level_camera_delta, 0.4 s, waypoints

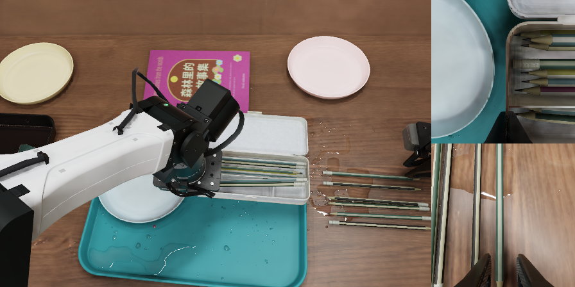R 342 693 355, -54 84 9, 10 -4 99, 21. L -64 638 313, 0 97 23, 100 3 -9, 2. Camera 729, -3 85 52, 100 4 0

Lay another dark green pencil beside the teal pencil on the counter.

R447406489523497495505 L500500500500500500498
